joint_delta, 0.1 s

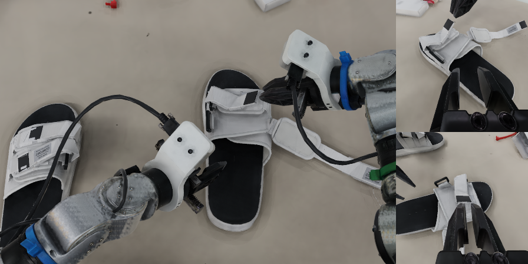R joints -75 -35 25 58 11 19 74, 417 -103 98, 32 72 -62, 91 -42 -1, 8. L joints -56 46 -46 -13 -68 41 4, 330 -15 79, 50 -70 -51, -81 -59 1, 23. Camera 83 28 661, 45 -4 -89, -8 -100 0

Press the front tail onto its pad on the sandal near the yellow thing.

R500502501507499492504499 L515446462512522502543499
